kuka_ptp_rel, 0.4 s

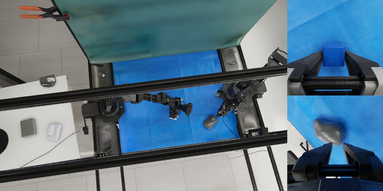R joints 41 -27 75 -4 10 96, -147 -287 61, -34 41 -85, 52 -67 -53, 18. L joints -8 25 13 -12 33 27, -86 -9 29, -15 -30 -94, -90 43 1, 40. Camera -309 268 1396, 26 -4 -96, -13 -99 0

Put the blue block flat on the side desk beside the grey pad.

R: PTP_REL {A1 7.13, A2 -10.32, A3 -7.76, A4 0.83, A5 21.85, A6 -17.39}
R: GRIP(18.4)
L: PTP_REL {A1 2.80, A2 -10.29, A3 -0.22, A4 2.57, A5 9.72, A6 -4.03}
L: GRIP(29.7)
